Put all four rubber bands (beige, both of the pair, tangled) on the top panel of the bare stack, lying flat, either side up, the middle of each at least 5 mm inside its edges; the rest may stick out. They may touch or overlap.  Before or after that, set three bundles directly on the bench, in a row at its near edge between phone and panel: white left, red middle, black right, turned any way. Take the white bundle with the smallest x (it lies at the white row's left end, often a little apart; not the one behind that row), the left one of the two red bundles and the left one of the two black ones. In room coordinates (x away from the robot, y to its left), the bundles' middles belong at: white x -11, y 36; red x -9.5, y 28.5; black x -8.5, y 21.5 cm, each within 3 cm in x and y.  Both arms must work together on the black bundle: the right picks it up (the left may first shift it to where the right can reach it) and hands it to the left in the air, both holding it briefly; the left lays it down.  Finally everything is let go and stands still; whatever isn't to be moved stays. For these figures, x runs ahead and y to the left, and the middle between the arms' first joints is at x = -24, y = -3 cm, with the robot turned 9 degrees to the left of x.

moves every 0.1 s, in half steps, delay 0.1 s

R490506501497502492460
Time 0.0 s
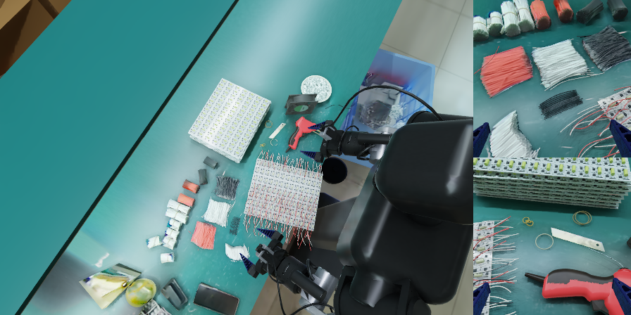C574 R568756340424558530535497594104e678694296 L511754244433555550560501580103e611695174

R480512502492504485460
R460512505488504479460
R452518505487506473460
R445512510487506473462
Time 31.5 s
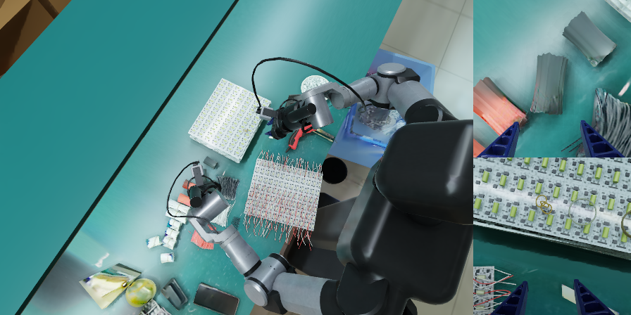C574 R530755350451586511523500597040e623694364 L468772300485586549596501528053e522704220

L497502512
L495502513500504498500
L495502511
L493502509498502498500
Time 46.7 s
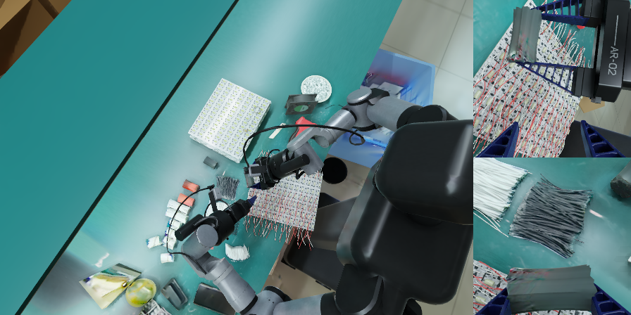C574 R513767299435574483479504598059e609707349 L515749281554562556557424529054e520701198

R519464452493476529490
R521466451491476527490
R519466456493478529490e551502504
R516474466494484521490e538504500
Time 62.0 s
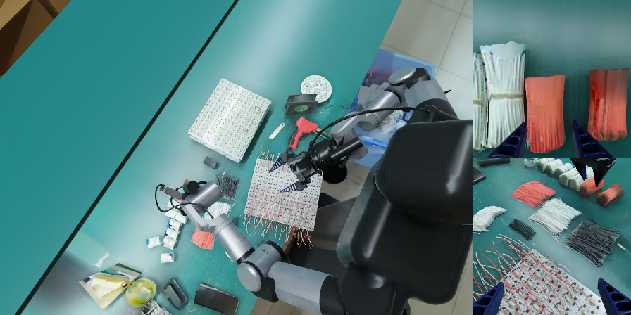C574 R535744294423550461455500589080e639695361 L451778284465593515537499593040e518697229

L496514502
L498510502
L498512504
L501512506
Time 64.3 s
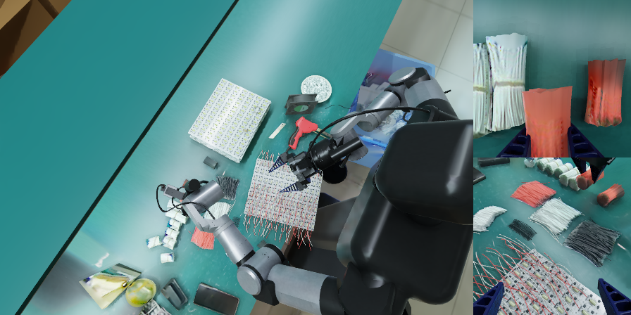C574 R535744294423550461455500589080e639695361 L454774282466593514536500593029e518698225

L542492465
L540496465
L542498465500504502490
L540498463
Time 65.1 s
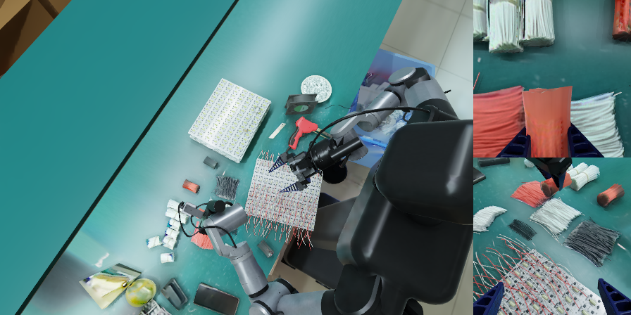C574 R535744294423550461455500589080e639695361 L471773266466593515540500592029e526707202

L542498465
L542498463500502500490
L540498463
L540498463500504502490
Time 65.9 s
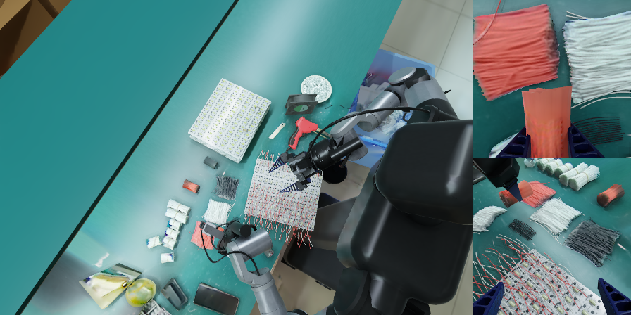C574 R535744294423550461455500589080e639695361 L488773249466593515542500591030e539708182

L540498463e544498461
L540498463502502500490e548496460
L542498463502504500490
L542498461
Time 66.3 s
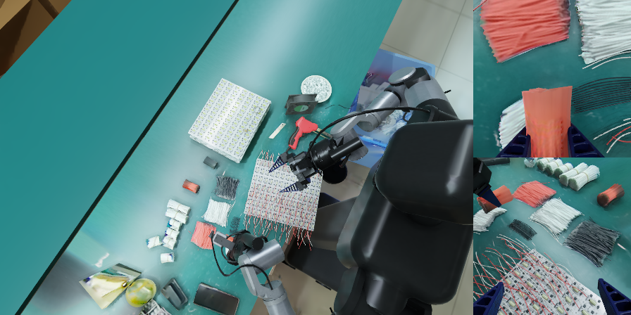C574 R535744294423550461455500589080e639695361 L497773241467593516543500590030e547707173

L540498463
L540498463
L540498461500502502490
L542498461
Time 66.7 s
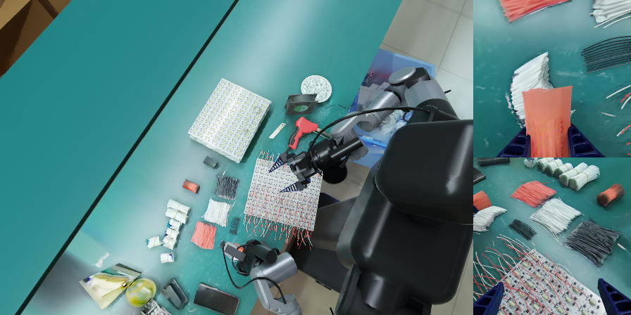C574 R534744294423550461455500589080e639695361 L506773233467593517544500590030e555702164

L542500461500502500490
L540500461
L533504468
L528508477500502500490
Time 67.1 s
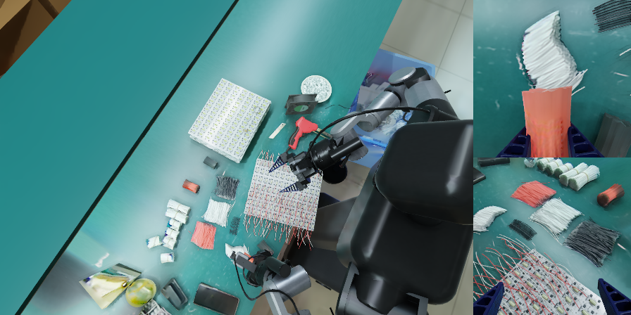C574 R534744294423550461455500589080e639695361 L514773225467593517545500589030e563696157

L520512482
L516516484
L515520486
L515524488
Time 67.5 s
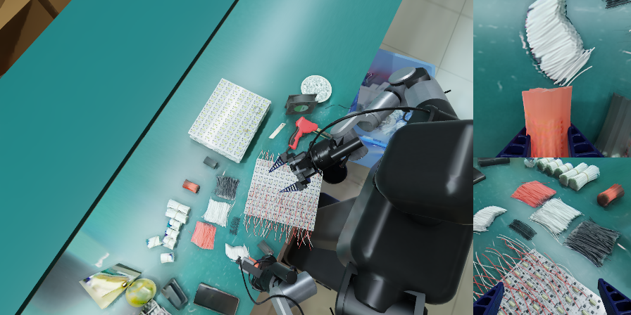C574 R534744294423550461455500589080e639695361 L518776221467593517546500589030e568692154

L507514495
L506514497
L504516500
L506518497
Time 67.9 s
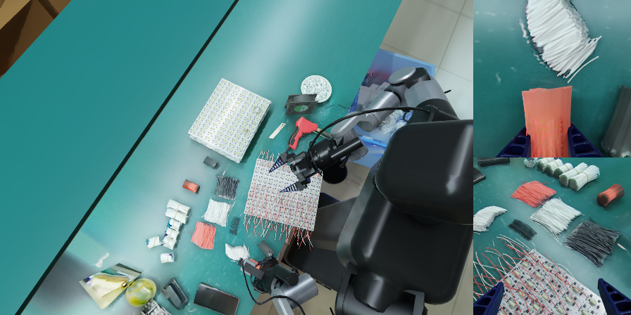C574 R534744294423550461455500589080e639695361 L519779219467593517546500589030e570692154

L504510500
L502508500
L502510502
L502512500
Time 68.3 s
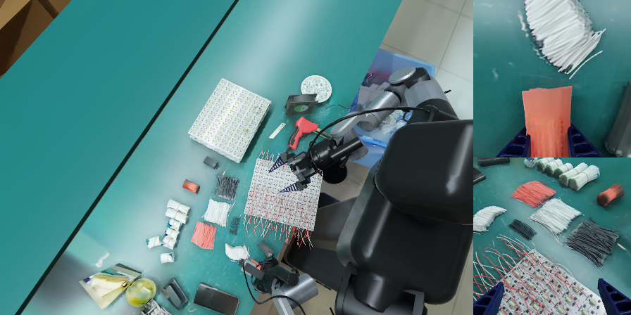C574 R534744294423550461455500589080e639695361 L520781219467593517546500589030e571693154

L502512502
L500510502
L500506502
L498500504
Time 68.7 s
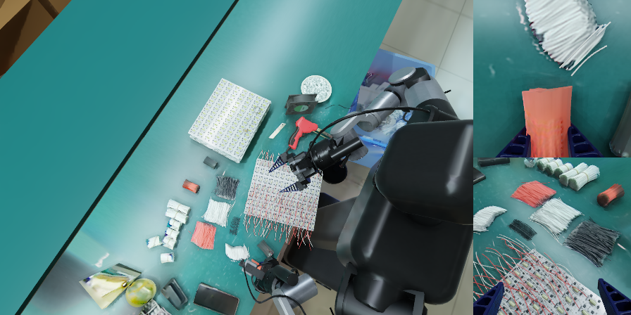C574 R534744294423550461455500589080e639695361 L521784218467593517546500589030e572693155

L498500504
L498500504
L498498504
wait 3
L500500502500502500518
L500500500500502500518
L500500500502500500514
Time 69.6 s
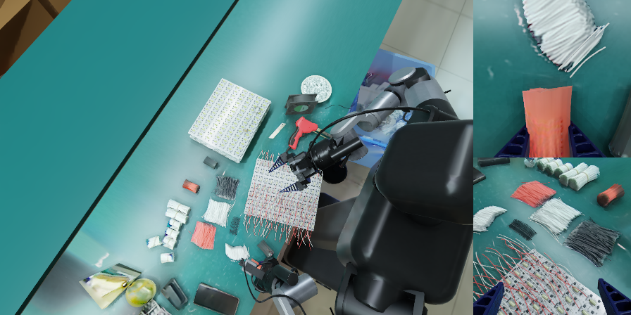C574 R534744294423550461455500589080e639695361 L520784219467593517547500588038e572694155

hold
L502502496
hold
hold
L496474502
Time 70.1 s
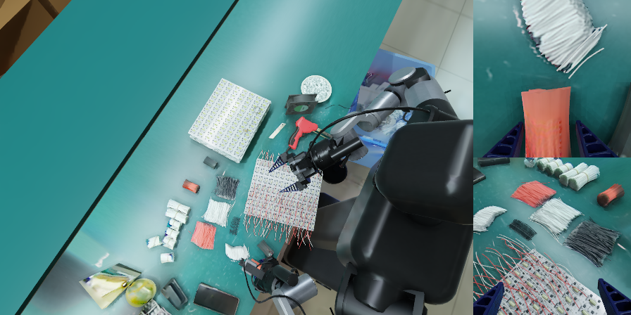C574 R534744294423550461455500589080e639695361 L520784219467593518547499588046e571693154

L493448505
L479442510
L473450509500496502500
L457464511500492502500
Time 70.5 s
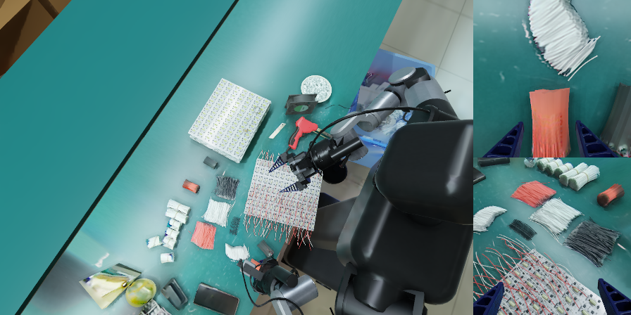C574 R534744294423550461455500589080e639695361 L518775219468593517546500589046e568691153

L447478512502492502500
L438490507500490502500
L438496505500488502500
L436498507500488502500
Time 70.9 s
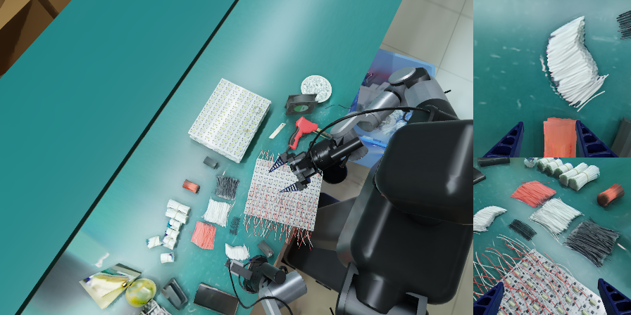C574 R534744294423550461455500589080e639695361 L508771221466593515540500592046e561693155

L438498507500488500500
L439496509502488500500
L439498509502486502500e469524530
L438498507500486502500e469524532
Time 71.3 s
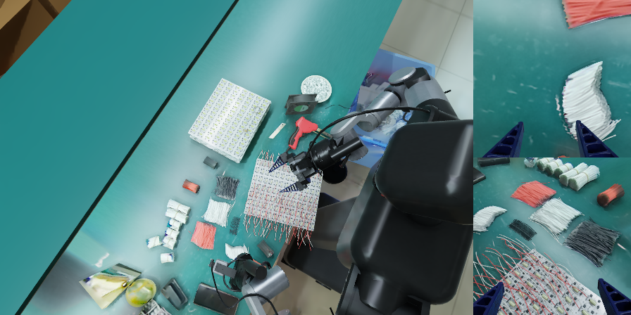C574 R534744294423550461455500589080e639695361 L496771222465593512531500595046e553697160

L441498509500488500500
L439498509500488500500
L439498509500488502500
L439498509502488502500
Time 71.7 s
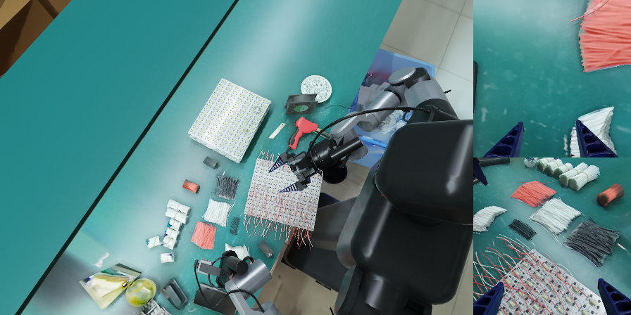C574 R534744294423550461455500589080e639695361 L483771223464593508523500597046e546701166

L441498509502488500500
L440498507500488500500
L441498509500488500500
L443498509502488500500
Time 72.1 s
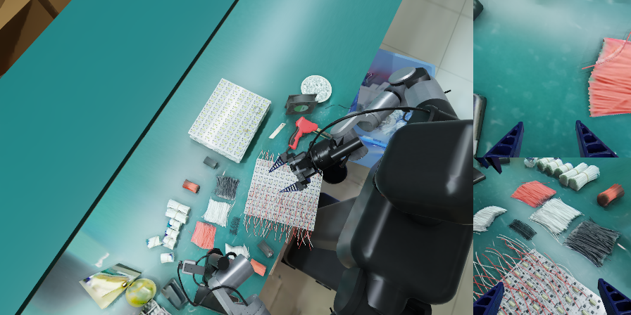C574 R534744294423550461455500589080e639695361 L471770223463593505514500599046e538702173

L443500509502488500500
L441500509500488500500
L441498509500488500500
L443498509500488500500
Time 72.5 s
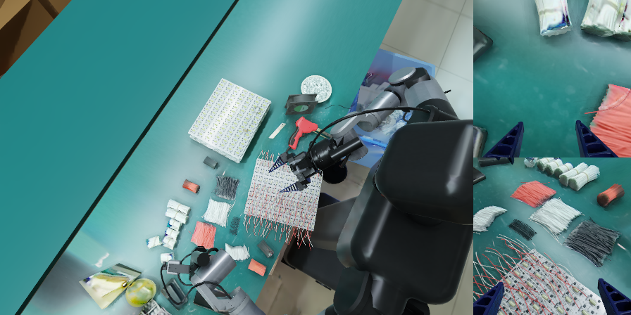C574 R534744294423550461455500589080e639695361 L459770225463593502504500600046e531702180

L441498509500488502500
L451500508500492502500
L460502507500494500500
L466502506500494500500
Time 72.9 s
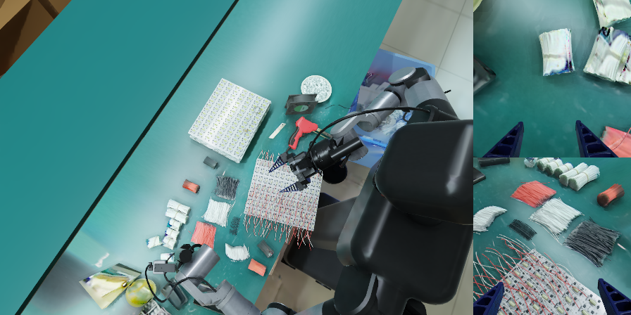C574 R534744294423550461455500589080e639695361 L448770225463593499497500600046e524700188

L468502506500494500500
L470504505
L470504505500496500500
L482502504
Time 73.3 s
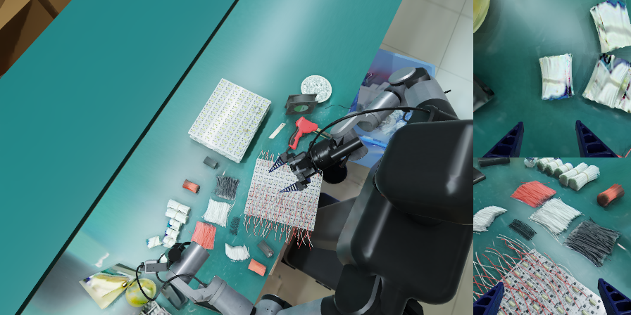C574 R534744294423550461455500589080e639695361 L442771226463593498493500600046e520699193

L486502504
L482504504500498500500
L482504504
L488502503
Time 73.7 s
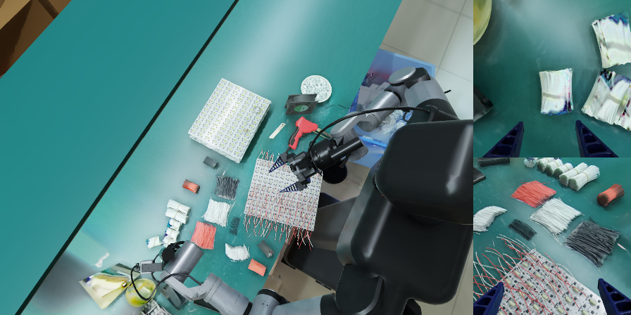C574 R534744294423550461455500589080e639695361 L438771226463593497491500600046e518698196

L492504503
L491506505
L489506505
L488504503
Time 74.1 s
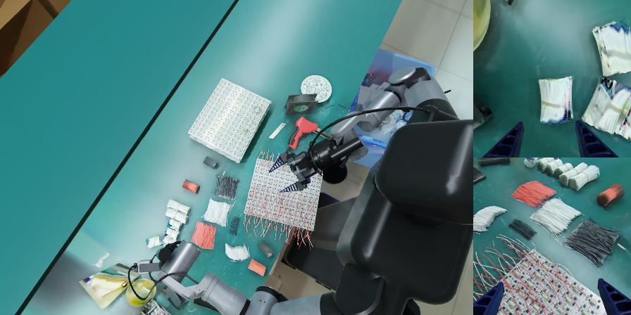C574 R534744294423550461455500589080e639695361 L436772226463593497490500600046e517697198

L490504503
L496502504
L499500506
L500500504
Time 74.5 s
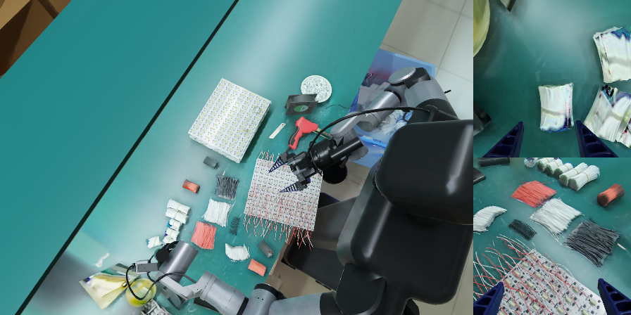C574 R534744294423550461455500589080e639695361 L435773226463593497490500600046e516696200

L500500504
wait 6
L494512503500496502509
L491522505500494500509
L490528503500496498505
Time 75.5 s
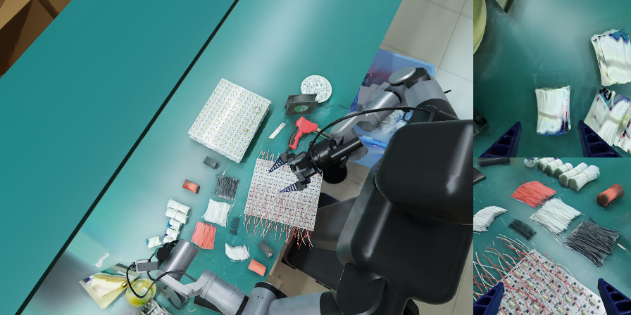C574 R534744294423550461455500589080e639695361 L434775227463593496489500599052e516696201

L488526499
L494516497
L496512498
L492514499
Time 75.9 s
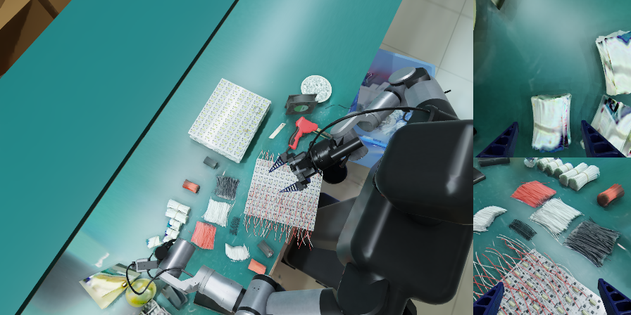C574 R534744294423550461455500589080e639695361 L432779227463593496488500599055e514695206

L494516499
L496510498
L496508500
L496508498
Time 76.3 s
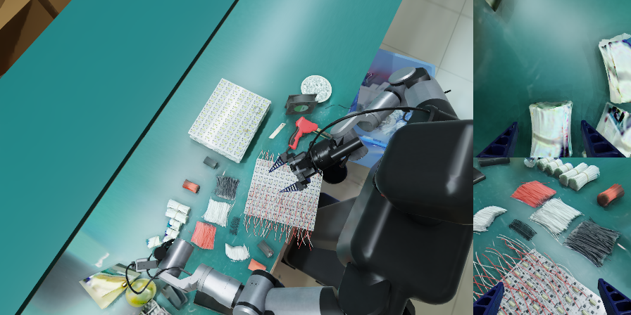C574 R534744294423550461455500589080e639695361 L431782227463593496488500599055e513694209

L496510498
L496512500
L496510500
L498504500500498500460
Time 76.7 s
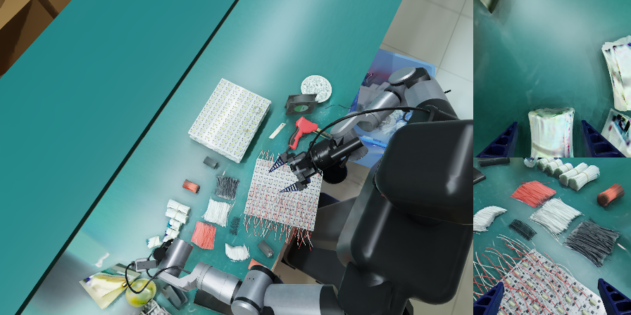C574 R534744294423550461455500589080e639695361 L430784227463593496488500599055e512693212

L500500500500498500460
L500500502500500500460
L500500500500500500468
L500500500500500500469
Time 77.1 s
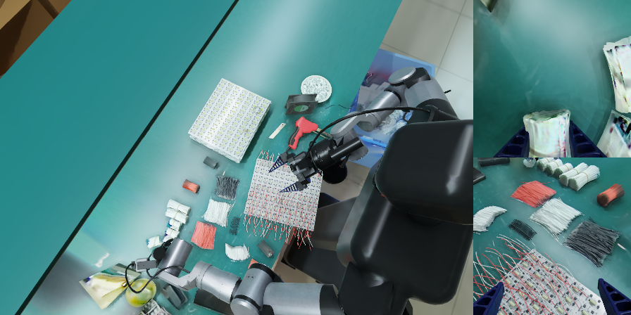C574 R534744294423550461455500589080e639695361 L430784227463593495488500599032e512693212

L500500500500500500469
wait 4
L504474500
L510448499
L517444492500506502490
L529452493502508502490
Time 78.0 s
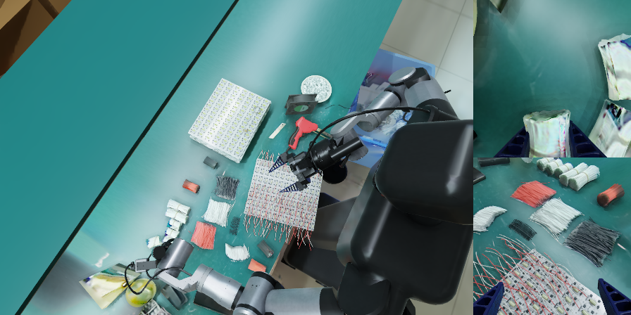C574 R534744294423550461455500589080e639695361 L432778226464593495488500599032e514695206

L543470489502510502490
L549482486500512502490
L554494484500512500490
L553496484500512500490
